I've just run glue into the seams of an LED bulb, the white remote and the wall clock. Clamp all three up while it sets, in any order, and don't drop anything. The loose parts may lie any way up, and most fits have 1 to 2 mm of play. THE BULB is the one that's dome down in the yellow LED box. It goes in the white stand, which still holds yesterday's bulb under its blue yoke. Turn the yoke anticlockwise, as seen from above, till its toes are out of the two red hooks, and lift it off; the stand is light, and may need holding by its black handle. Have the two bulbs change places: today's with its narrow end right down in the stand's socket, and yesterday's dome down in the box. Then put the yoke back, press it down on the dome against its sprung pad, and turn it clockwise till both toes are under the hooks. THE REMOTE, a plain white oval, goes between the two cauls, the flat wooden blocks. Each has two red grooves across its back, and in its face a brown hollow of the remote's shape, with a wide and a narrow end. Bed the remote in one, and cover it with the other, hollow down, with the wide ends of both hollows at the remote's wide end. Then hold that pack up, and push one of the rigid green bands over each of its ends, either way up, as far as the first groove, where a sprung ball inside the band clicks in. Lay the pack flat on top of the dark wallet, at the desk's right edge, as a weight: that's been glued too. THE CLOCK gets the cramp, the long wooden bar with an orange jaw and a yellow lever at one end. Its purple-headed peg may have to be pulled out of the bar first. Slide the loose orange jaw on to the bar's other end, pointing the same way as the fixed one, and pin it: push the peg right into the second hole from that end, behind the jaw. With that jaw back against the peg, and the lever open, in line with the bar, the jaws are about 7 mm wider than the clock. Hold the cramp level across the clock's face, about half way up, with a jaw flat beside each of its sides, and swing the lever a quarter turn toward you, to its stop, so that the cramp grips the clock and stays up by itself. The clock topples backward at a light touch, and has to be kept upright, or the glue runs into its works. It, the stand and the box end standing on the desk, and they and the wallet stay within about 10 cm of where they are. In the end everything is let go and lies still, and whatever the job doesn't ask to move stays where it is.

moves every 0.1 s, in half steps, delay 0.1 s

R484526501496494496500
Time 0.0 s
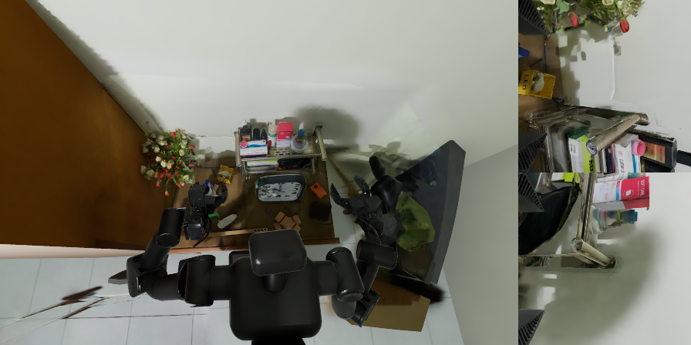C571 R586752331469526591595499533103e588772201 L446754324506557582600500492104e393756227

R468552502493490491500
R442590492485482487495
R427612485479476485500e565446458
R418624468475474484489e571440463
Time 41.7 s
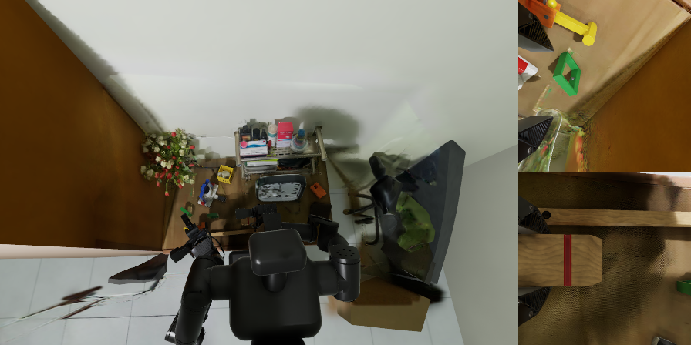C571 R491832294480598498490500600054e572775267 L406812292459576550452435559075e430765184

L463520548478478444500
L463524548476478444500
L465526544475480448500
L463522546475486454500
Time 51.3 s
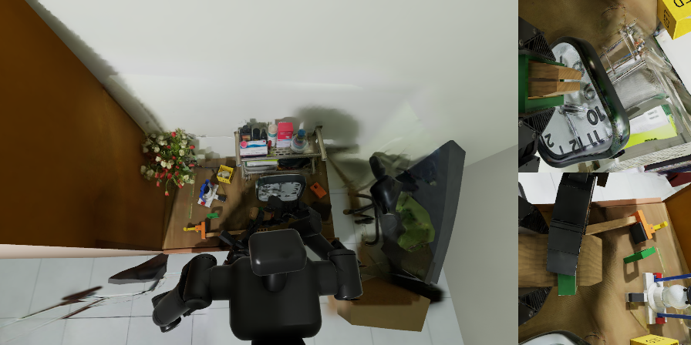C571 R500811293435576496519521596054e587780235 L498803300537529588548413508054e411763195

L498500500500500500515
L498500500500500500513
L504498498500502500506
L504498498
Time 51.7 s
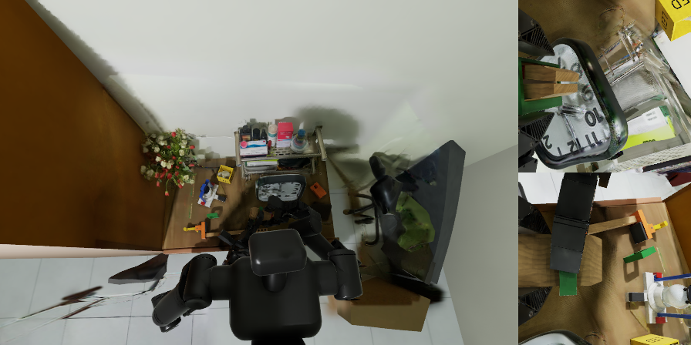C571 R500811293435576497520521596054e587780235 L497804300536529589548413509068e411763195

hold
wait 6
L490494477
L481486455
L467490432506498504500
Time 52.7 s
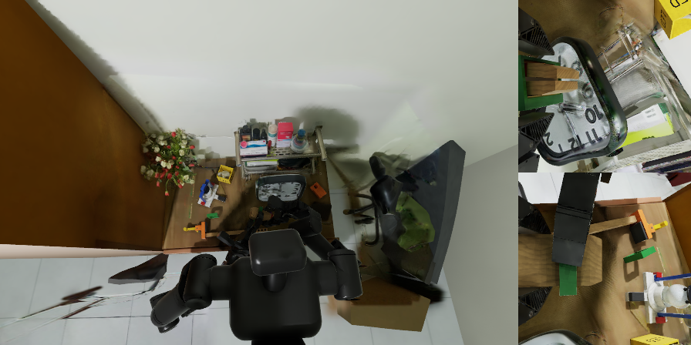C571 R500811293435576497520521596054e587780235 L495802296537528589548413508068e409760193

L457492421511498509500
L439518424524496524500
L420534432542492535500
L403550447541484545500
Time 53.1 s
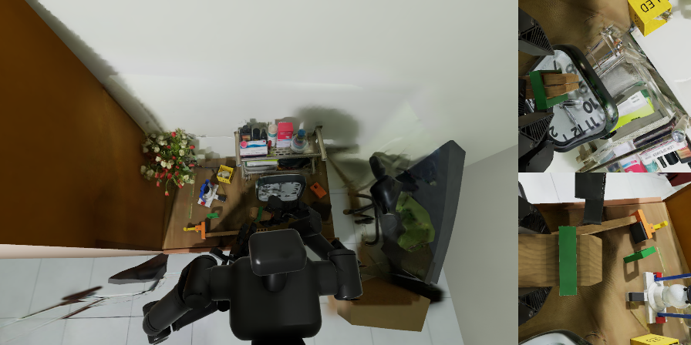C571 R500811293435576497520521596054e587780235 L483800283531511594560421490068e408755187

L394554461535480548500
L387554488512478553506
L383556508490476555506e502472470
L392542527471482550507
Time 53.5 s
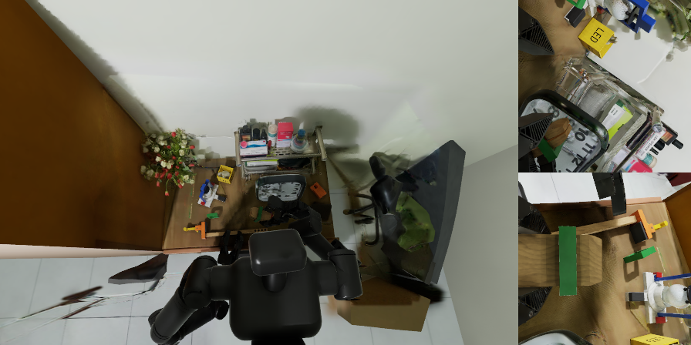C571 R500811293435576497520521596054e587780235 L461811280513509599587450493072e411753183

L405536536453486545500
L425516545449494539500
L438512550448500535500
L450506553450504531500
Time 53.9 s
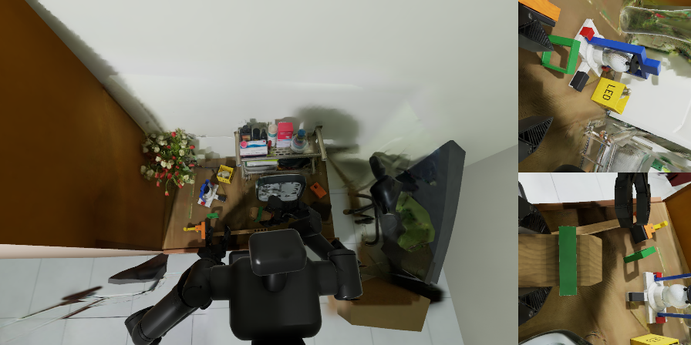C571 R500811293435576497520521596054e587780235 L443821288497549587597480515076e396741189

L460500557454508527500
L473496550467508520500
L481490547481506515500
L488494525491502507500
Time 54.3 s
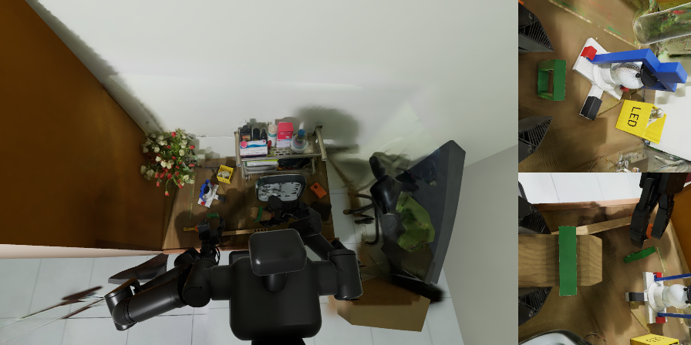C571 R500811293435576497520521596054e587780235 L436823295490571570599499515076e384733205

L495490518
L498498504
hold
hold
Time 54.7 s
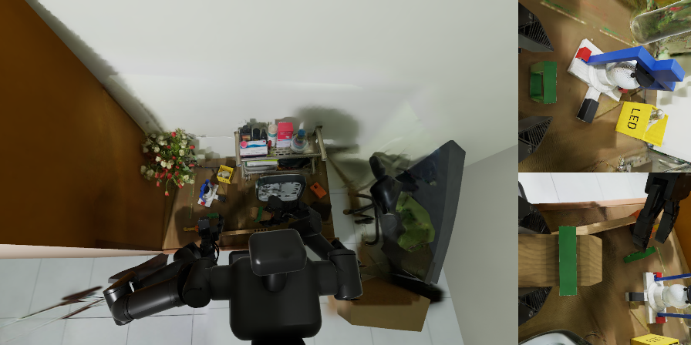C571 R500811293435576497520521596054e587780235 L436822297490571570599500514076e384734207

hold
L495522510
L493544518
L493550522
L494544526
L497524516
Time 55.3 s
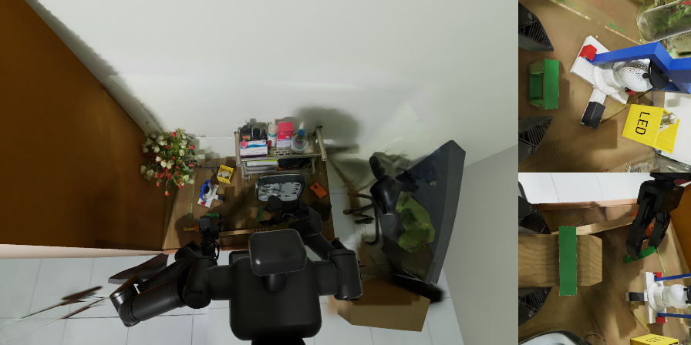C571 R500811293435576497520521596054e587780235 L434831301490571570599500514076e387739205

L499504508
L502500502502502500460
L500500500502502500460
L500502498500500500460
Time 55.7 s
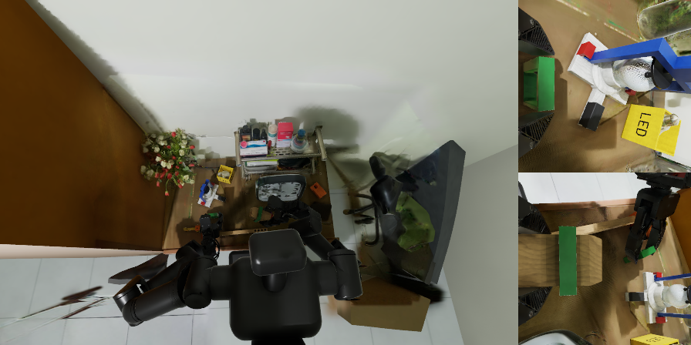C571 R500811293435576497520521596054e587780235 L434832302490570571599500514054e388742205

L500502498498500500460
L500502498500500500460
L500502498500500502460
hold
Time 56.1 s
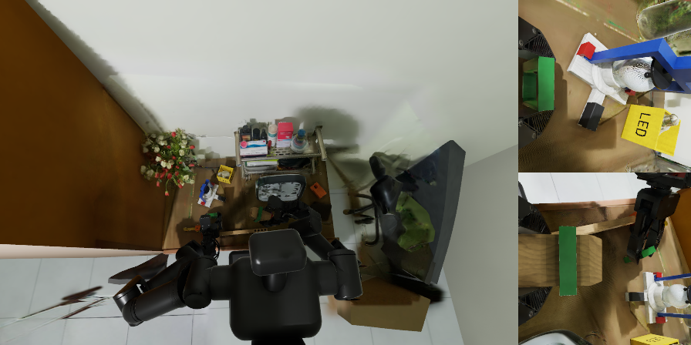C571 R500811293435576497520521596054e587780235 L434832302490570571599500514054e388742205

hold
hold
hold
R505502482508484499490 L500476500
R510504467514470499490 L500452500
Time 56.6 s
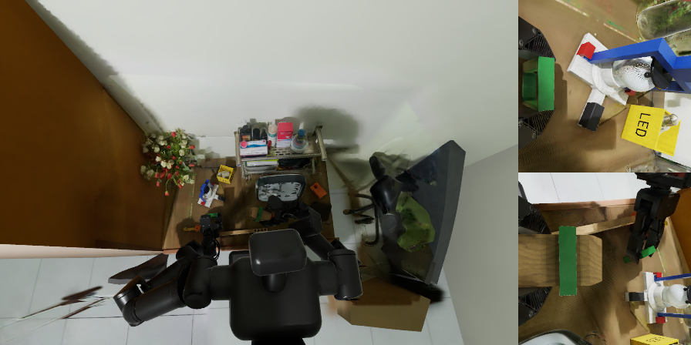C571 R500811293435576496516518597054e589779235 L434831301489571569599501515054e387740205

R518508445522454499490 L511420517518510501490
R522510437528442498490 L522408528534518504490
R528512438530438498490 L540414525544528507490
R526512444530436498490 L556414528552534508490
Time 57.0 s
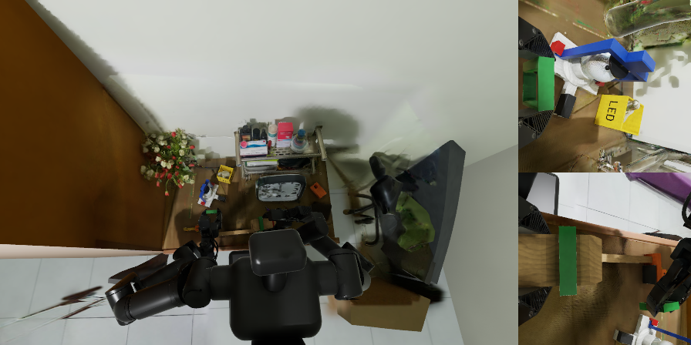C571 R503812281439578486476499597054e601774233 L439812307497553585600502502054e384735206

R529514452530438496490 L563428520551536510490
R527512458530438498490 L567436519553536510490
R526510466532436498490 L571444517553538512490
R528512472532436498490 L573450515551540515490
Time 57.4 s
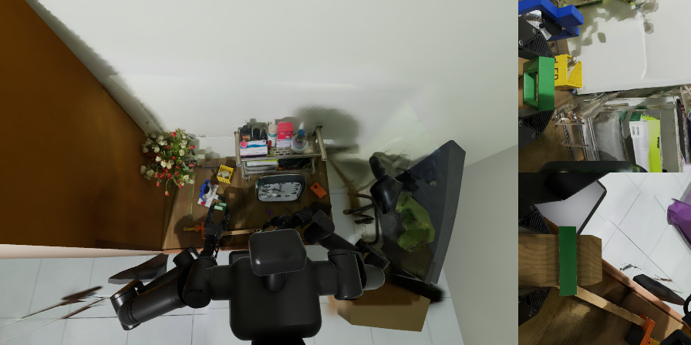C571 R508814271448583478435479573054e612766237 L454799310522518596596514475054e388741203

R527512480532436498490 L577458511551542517490
R529512484530438496490 L578464509549542517490
R529510492532438498490 L580474507549542521490
R526508498532436498490 L580476505549542523490
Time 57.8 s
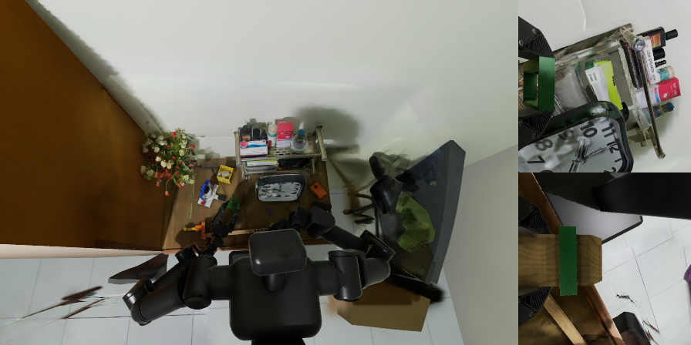C571 R513816267460588476410467529054e615762246 L472792309552491585580540455054e394752206

R528508508532436498490 L578484501546542525490
R525508514532438500490 L576488499546542527490
R527508520532438498490 L572494497546542529490
R526508524532436498490 L571498493546544531490
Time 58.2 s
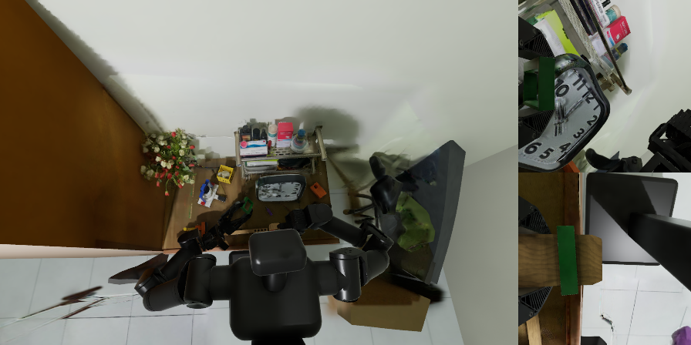C571 R519818268471594481408467478054e614760256 L489792306579482559553569450054e399761217

R522506530530440500490 L567504490544542533490
R522506534530444498490 L563508488544540535490
R516504527522458499490 L557514484542540537490
R511502521514470501490e494486530 L555518482542540537490
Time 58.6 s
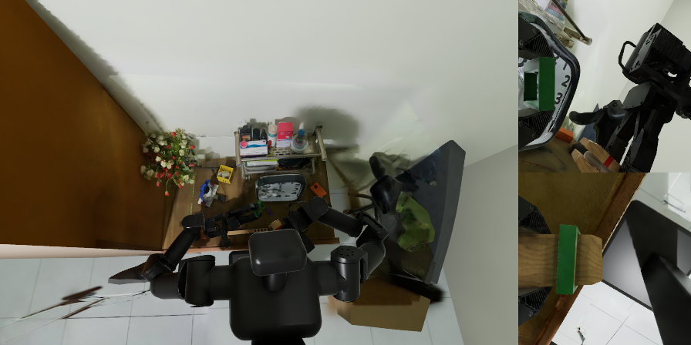C571 R524819274477597490425476438054e611758264 L502797301596494527517591463054e401764230

R505502512508486501490e499488518 L548522477541538539490
R504500506 L546522473541538541490
L536524472539534541490
L530526474537532539490
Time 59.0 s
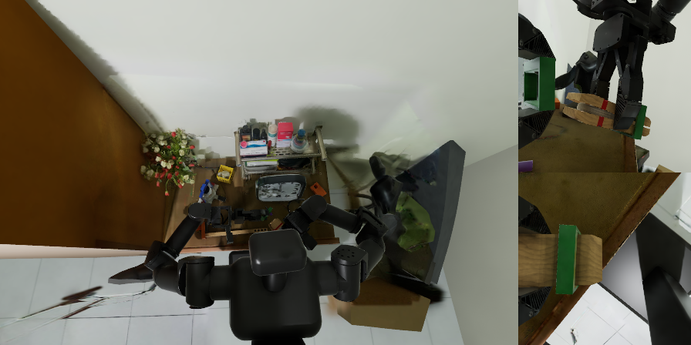C571 R524819275477597492429478433054e610757267 L511805295598521502480597490054e402764239

L521520479526524528490
L515510485519516519490
L507504492511508511490e495492514
L504496496e495492510
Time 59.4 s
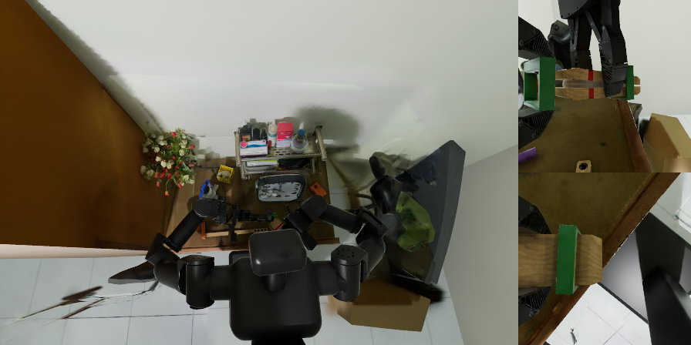C571 R524819275477597492429478433054e610757267 L514809291593536495464593507054e403763243

hold
hold
L500496500
L500496500
hold
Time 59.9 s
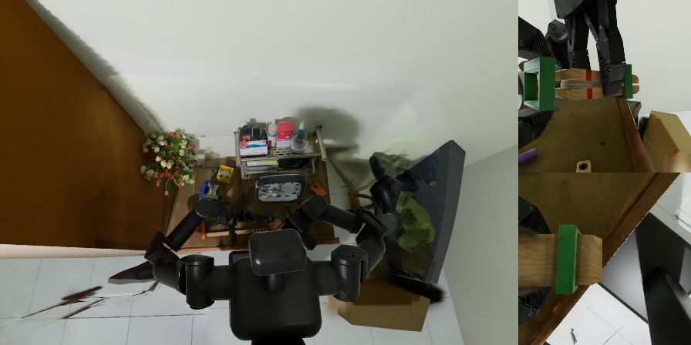C571 R525819275477597492429478433054e611757267 L514809291593537495464593507054e402763244

hold
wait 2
R500500500500500500507 L506502496498498500507
L513502491498494500500
L511502489
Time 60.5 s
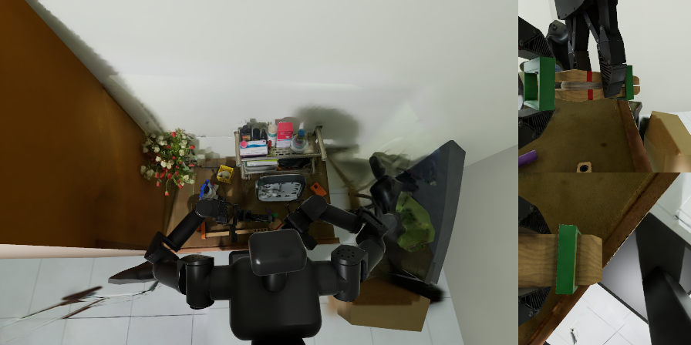C571 R525819275477597492429478433054e611757267 L515809291593537496464593507054e402763243

L505502490
hold
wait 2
L504504496500500500490
L509504489
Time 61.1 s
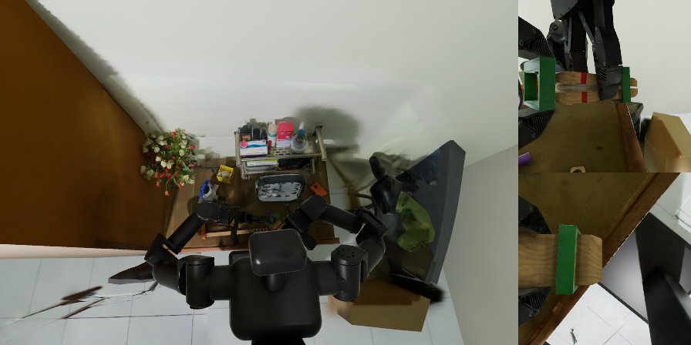C571 R525819275477597492429478433054e611757267 L516809290593537497464593506054e402763242

L515504483
L517506479
L517508479
L516510477
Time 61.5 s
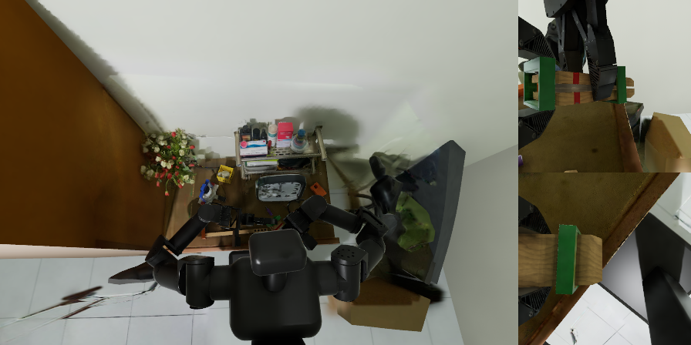C571 R525819275477597492429478433054e611757267 L518810287593536497464593506054e403764240

L511508483
R496498500 L507504486
R496498500 L505500490
L505500490
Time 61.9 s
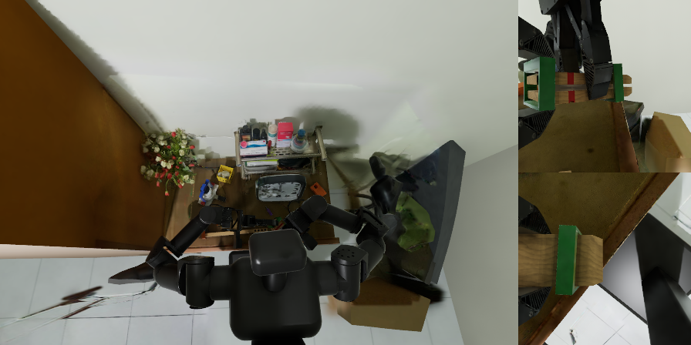C571 R525820275478597492429478433054e611757267 L519811286593537497464593506054e403765239

L505500490
L505500490
L505500490
L505500490
L505500492
L505500492
L505500492
L505500492
L505500492
L505500492
L505500492
R498498500500500500490 L511504485498502498490
L518508475496502496490
R496498500 L522508471496502496490
R496498502 L520508473496502496490
L511506485
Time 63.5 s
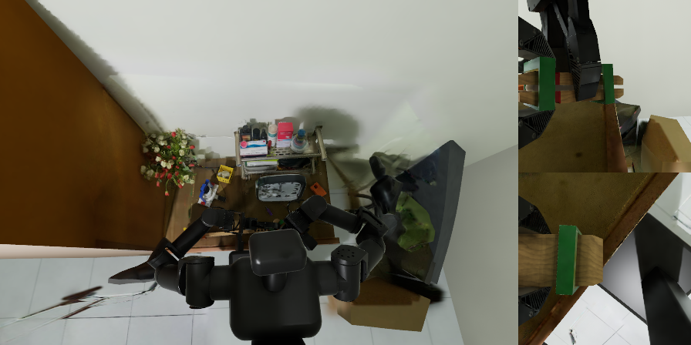C571 R525819275478597492429478433054e610757267 L522812282594534496466594505054e404766238

L505504492
hold
hold
hold
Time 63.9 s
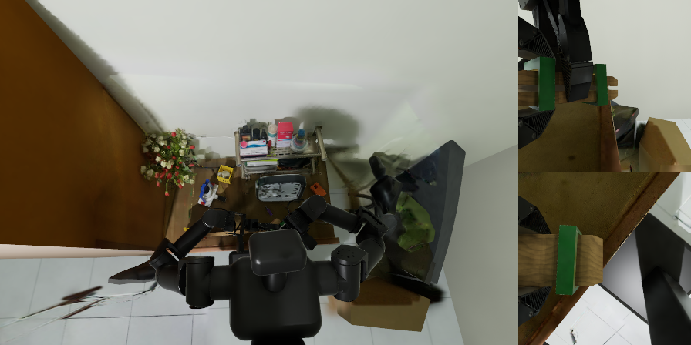C571 R524819275477597492429478433054e610757267 L523812281594534495467594505054e405767237

L500502500500500500515
L500502500500500500515
L500502500500500500512
L500498502500500500505
